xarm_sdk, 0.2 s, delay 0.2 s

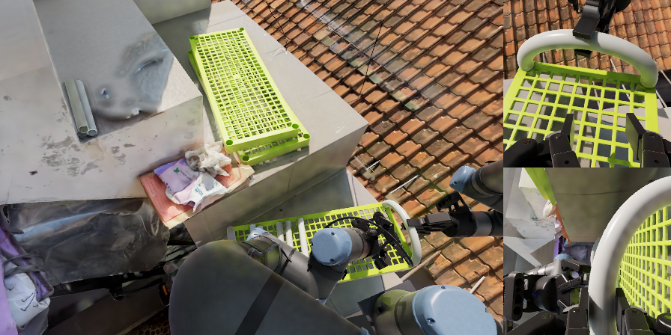R 209 -474 138, 34 94 0, 0 0 -100, 24. L 196 -365 135, -1 -72 -69, -100 1 0, 49. Camera 98 57 911, 51 -18 -84, -35 -94 -1
right.set_servo_cartesian([208.8, -474.4, 138.5, -89.7, 0.0, -20.2])
right.set_gripper_position(233)
left.set_servo_cartesian([195.6, -365.0, 135.4, 179.9, -46.3, -90.4])
left.set_gripper_position(471)

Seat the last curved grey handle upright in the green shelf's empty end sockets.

right.set_servo_cartesian([208.8, -474.4, 137.0, -89.8, -0.1, -20.2])
right.set_gripper_position(47)
left.set_servo_cartesian([195.7, -364.9, 135.5, 179.9, -46.3, -90.5])
left.set_gripper_position(470)
